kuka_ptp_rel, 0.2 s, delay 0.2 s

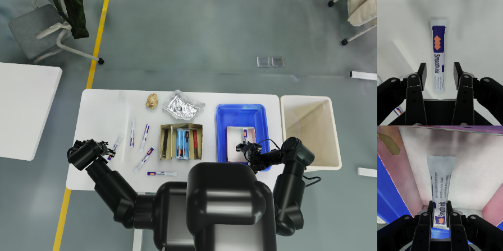R joints 67 -20 -46 87 -51 -28 -35, 345 -248 68, 54 -4 -84, -6 99 -8, 20. L joints -61 40 62 -53 62 4 -26, 273 494 60, 18 -5 -98, 35 94 1, 42. Camera 34 57 1351, 30 1 -95, 4 -100 0

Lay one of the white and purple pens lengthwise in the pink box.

R: PTP_REL {A1 -0.67, A2 0.43, A3 0.22, A4 -1.53, A5 0.23, A6 0.64, A7 0.75}
R: GRIP(33.4)
L: PTP_REL {A1 2.27, A2 -1.51, A3 -0.66, A4 3.46, A5 -0.70, A6 -0.40, A7 -0.92}
L: GRIP(41.7)
